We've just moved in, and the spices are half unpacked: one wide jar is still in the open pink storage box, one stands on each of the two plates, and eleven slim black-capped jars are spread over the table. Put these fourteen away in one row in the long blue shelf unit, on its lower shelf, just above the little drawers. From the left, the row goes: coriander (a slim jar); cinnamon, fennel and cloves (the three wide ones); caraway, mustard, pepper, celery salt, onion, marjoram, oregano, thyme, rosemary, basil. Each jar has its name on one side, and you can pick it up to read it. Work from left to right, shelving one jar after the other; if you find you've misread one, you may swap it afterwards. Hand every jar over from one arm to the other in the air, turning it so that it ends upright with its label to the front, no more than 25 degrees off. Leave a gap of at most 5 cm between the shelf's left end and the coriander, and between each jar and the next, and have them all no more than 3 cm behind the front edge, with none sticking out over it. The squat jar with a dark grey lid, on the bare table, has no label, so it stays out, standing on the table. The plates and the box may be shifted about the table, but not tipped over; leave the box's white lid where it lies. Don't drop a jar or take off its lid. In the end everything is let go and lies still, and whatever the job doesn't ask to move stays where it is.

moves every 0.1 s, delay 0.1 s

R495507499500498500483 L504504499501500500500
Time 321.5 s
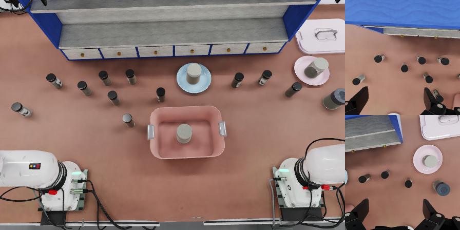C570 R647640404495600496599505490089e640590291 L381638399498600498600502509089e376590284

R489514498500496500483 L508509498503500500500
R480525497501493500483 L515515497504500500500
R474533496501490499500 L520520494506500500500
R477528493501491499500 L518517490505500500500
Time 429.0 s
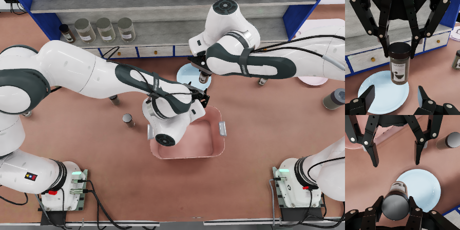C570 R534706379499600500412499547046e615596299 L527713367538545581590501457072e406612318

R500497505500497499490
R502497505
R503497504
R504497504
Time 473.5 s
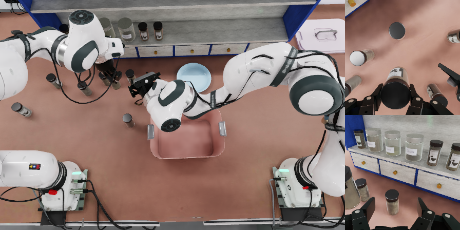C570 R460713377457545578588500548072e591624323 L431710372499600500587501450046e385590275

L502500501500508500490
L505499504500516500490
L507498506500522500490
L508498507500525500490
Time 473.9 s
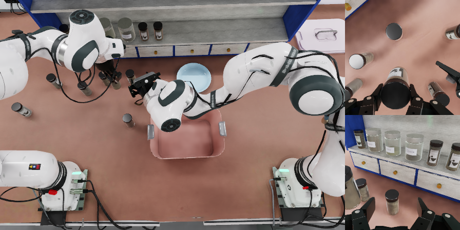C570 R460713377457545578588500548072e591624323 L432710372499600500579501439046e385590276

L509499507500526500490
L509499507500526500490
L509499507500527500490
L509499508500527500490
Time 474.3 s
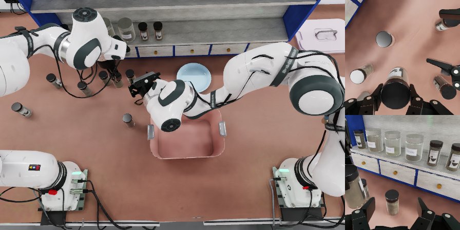C570 R460713377457545578588500548072e591624323 L435709374499600500560501420046e385590279

L509498508500527500490
L509498508500527500490
L509498507500527500490
L509498507500526500490
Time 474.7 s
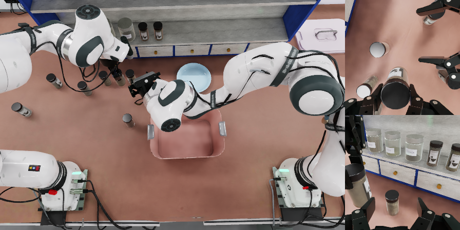C570 R460713377457545578588500548072e591624323 L437709377500600500534500406046e385591281

L509498507500526500490
L509498507500527500490
L510498508500527500490
L510498508500527500490
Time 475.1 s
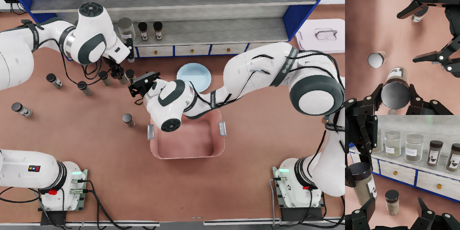C570 R460713377457545578588500548072e591624323 L439708378500600500510500401046e385591284

L510498508500527500490
L510498507500527500490
L510498507500527500490
L510498507500526500490
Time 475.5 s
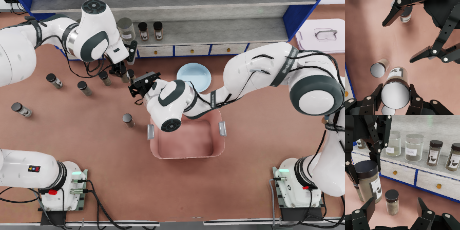C570 R460713377457545578588500548072e591623323 L442708381500600500478500402046e385592287

L510498507500526500490
L510498507500527500490
L510498507501527500490
L511498507501527500490
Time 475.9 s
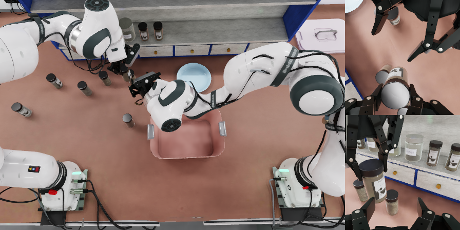C570 R461713377457545578588500548072e591623323 L444707383500600500452500412046e385592289

L511498507501527500490
L512497507500527500490
L512497507500527500490
L513497507500527500490
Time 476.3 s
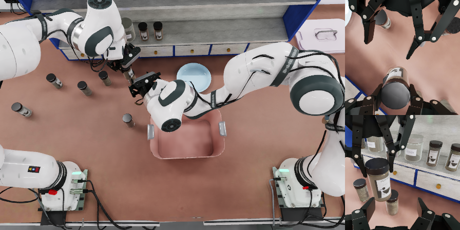C570 R461713377457545578588500548072e591623323 L446707385500600501431501427046e386593291

L513498507500527500490
L513498506500527500490
L513497506500527500490
L513497506500527500490
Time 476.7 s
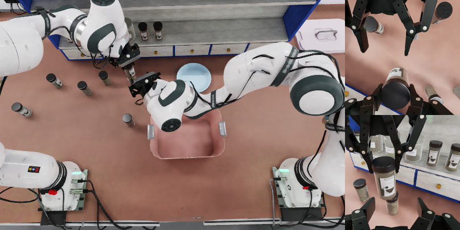C570 R461713377457545578588500548072e591623323 L448706387500600500412500452046e386594295

L513497506500526500490
L513497506500526500490
L510497504500519499490
L510497505500519499490
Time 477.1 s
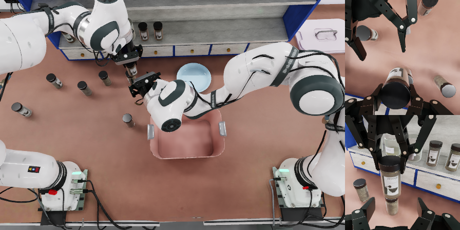C570 R461713377457545578588500548072e591623323 L451706389500600500403500477046e387595297

L509497505500520499490
L508497504500517500490
L506497503500511500490
L504498502500505499490
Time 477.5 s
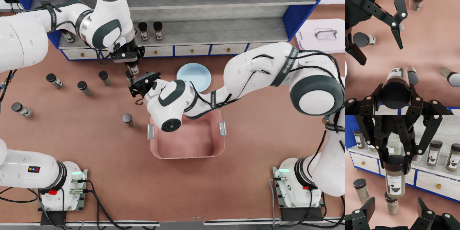C570 R461713377457545578588500548072e591623323 L453706390500600500400500494046e387595299

L503498501
L502498500
L502497500
L502497500
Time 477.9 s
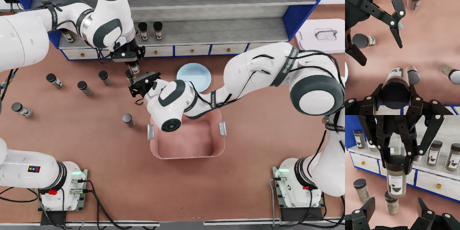C570 R461713377457545578588500548072e591623323 L453706391500600500400500496046e387595299

L501498500
hold
hold
hold
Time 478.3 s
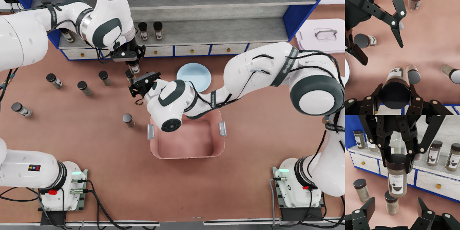C570 R461713377457545578588500548072e591623323 L453705391501600500400501496046e386595299

hold
R496502507
R492503514
R488504522
R482505528
R478508530
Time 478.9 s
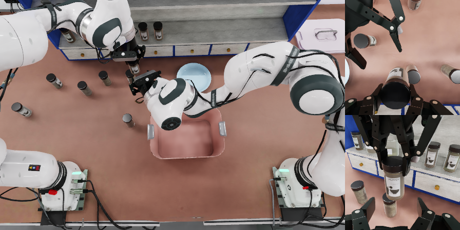C570 R461712381458544579589501546072e591624324 L453705391501600500400501496046e386595299

R474511529
R474513526499498498500
R474513524499497498500
R476513520499497498500
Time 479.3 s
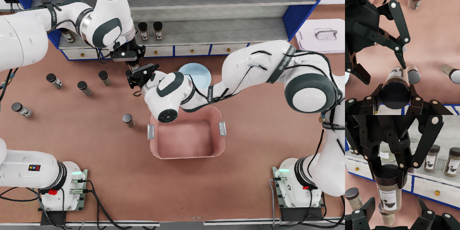C570 R459712387459544580589502545072e590627325 L453705391501600500400501496046e386595299

R477512517500497498500
R480511513500497497500
R481510510500497497500
R483509506500497498500
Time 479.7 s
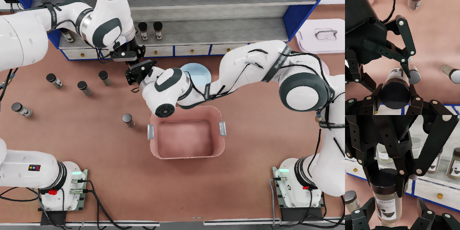C570 R456713391459545579589502546072e589631327 L453705391501600500400501496046e386595299

R484508504500498498500
R485508503500498498500
R486508503501498498500
R487509504500498498500
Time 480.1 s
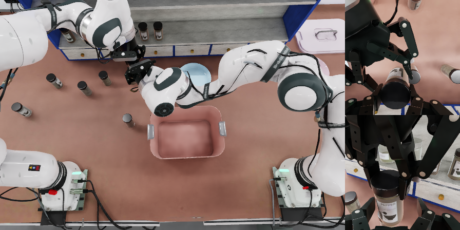C570 R455713392458545579589502546072e588632327 L453705391501600500400501496046e386595299

R488507505
R491503506
R494498507
R498495505500500500460
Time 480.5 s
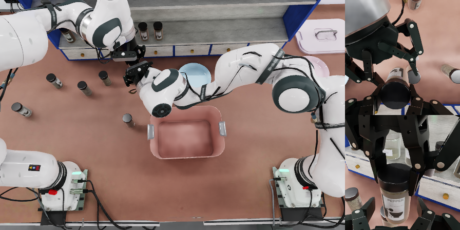C570 R452717392458546578588500548072e586635328 L453705391501600500400501496046e386595299

R500495502500500500460
R502496500500500500460
R503498498500500500460
R502498497500500500460 L502499499
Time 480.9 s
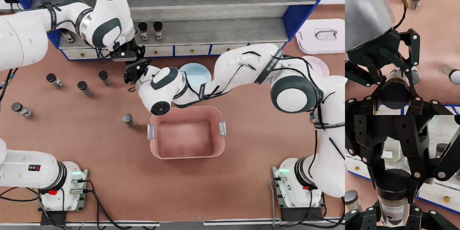C570 R452716393458546578588500548044e585636328 L453705391501600500400501495046e386595299

R502498497500500500460 L502499499
R502498497500500500460 L502499499
R502498497 L502499499
R502498497 L502499499
R502498498 L502499499
R502498498 L502499500
R502498498 L502499500501500500517
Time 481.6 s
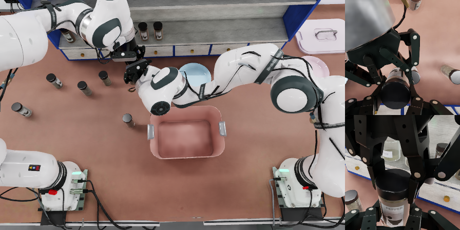C570 R452716393458546578588500547044e586636328 L453705391501600500400501495046e386595299

R502498498 L501499500501500500517
R502498498 L501500500501500500517
R502499499 L500500500500500500512
R502500501 L496502500
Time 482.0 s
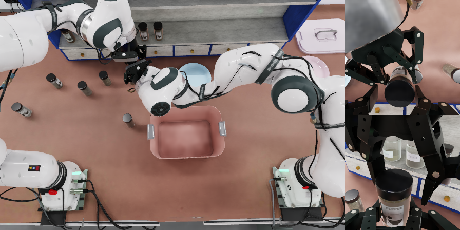C570 R452715392457546578588500548044e586636327 L455705390502600501400502497062e387595299

R502500503 L494502501
R502500503 L494502501
R502500503 L494502501
R502500503 L494501501
R502500503 L496501501
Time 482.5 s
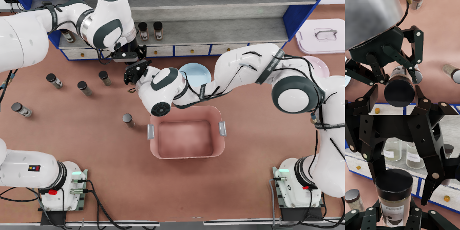C570 R452715392458546578588499548044e586635327 L454705390501600501400501496063e387595299

R502500503 L498500500
L500491499
L500481499
L496472499500496501500
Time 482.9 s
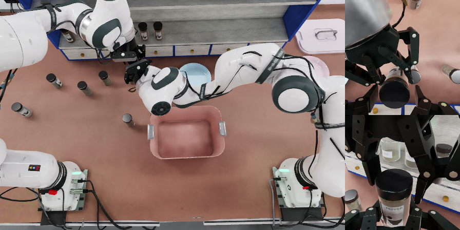C570 R452715393458546578588499548044e586635328 L453705390501600500400501495063e386595298

L492465499500493500500
R506500504500501501490 L484475498500485500509
R513499509500503500490 L476488497500479500509
R525499517500505500490 L472502496500475501509
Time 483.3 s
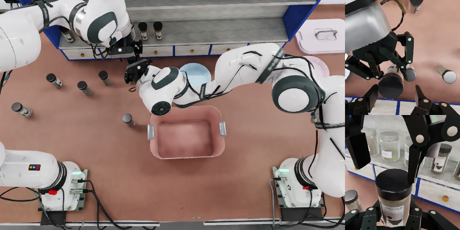C570 R453715394458546578588500547044e587635328 L449697390501600500401501484072e386593294

R535498523500506500490 L469511494500474501500
R532498520500505500490 L477510495500480500500
R535498520500506500490 L480509496501481499500
R536498520500506499490 L481507497502482499500
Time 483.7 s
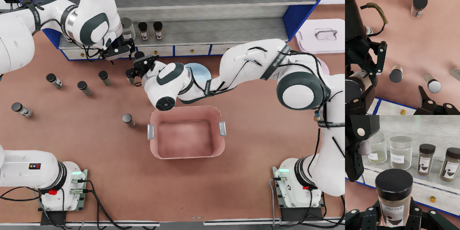C570 R462715401463546581591500541044e590632329 L441700388500600498407499463072e385592291

R538498521500506499490 L481507497503481500500
R541498523500507499490 L479507497503481500500
R542498523499508500490 L479507497502480500500
R541498522499508500490 L479507497502480499500
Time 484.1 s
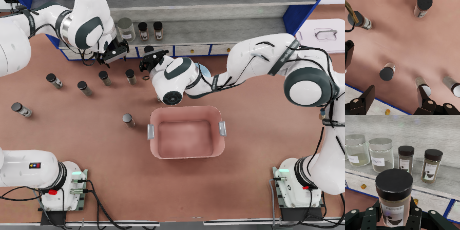C570 R473715409469545584594500535044e595628330 L435703387499600498415499447072e384592288

R541498522499507500490 L479507498502480499500
R541498522499507500490 L479507498503480499500
R540498522499507500490 L480507498503481500500
R538498523499507500490 L479507497503480500500
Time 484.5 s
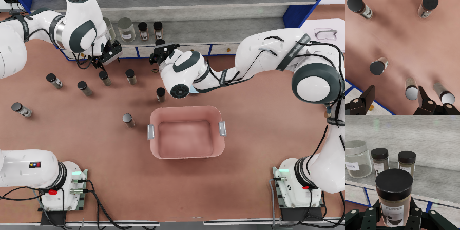C570 R486714418475545586596500528044e599625331 L428706386500600498427499431072e383591286

R536499525499507500490 L478507497502479500500
R531499523499506500490 L480506497502481500500
R523501528499505500490 L477508497502479500500
R516502533498504500490 L474509497503476500500
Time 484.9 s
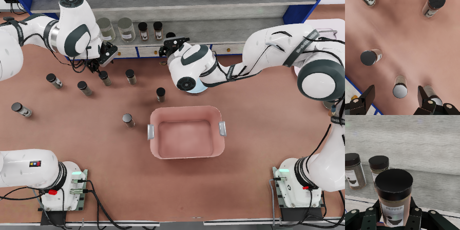C570 R497714427482544588598499520044e603623332 L421709385499600498442498418072e383591284

R507502525 L481506498503481499500
R496503528 L479507498503480499500
R487506531 L477508497503478500500
R482509535 L473510497502474500500
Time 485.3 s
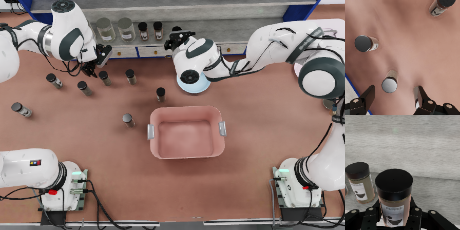C570 R502713435485544589599500517044e604625334 L413713383500600498461499408072e382590283

R480514539498498499490 L470511496502473500500
R480519534498498499490 L469512497502472500500
R481523527497498499490 L469512497503472500500
R482523517498498498490 L469514497503472500500
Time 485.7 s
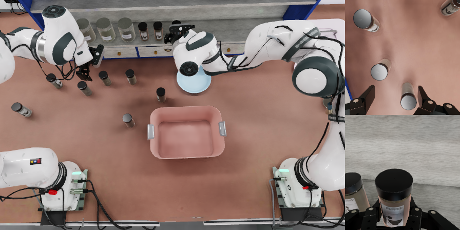C570 R501713443485544589599501516044e603628336 L405717382500600498485498401072e381590282

R482520511498497498490 L470515496502472500500
R483516507499497498490 L469517496502472500500
R484513506499497498490 L470519497502472500500
R485512506500497498490 L474521498502475500500
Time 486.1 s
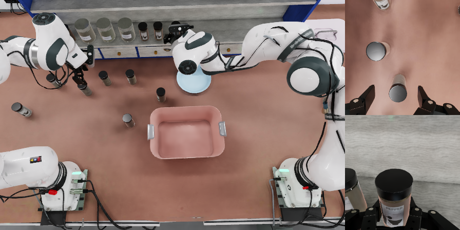C570 R500718445485545588599501516044e602632338 L393723379500600498517498401072e380590282

R485511506500497498490 L479522499502479501500
R485511506500497498490 L485521501502483501500
R485511506500497499490 L489519503502487501500
R485510506500497499490 L493519505501492501500
